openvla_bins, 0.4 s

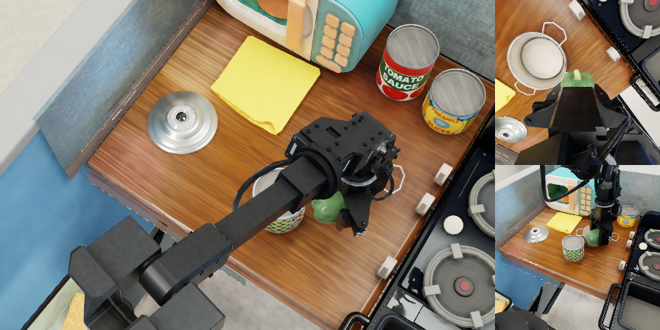R 106 42 810, -2 43 90, 21 88 -42, 43. Camera 840, 0 -41 -91

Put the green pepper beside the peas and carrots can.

125 166 157 128 131 135 0
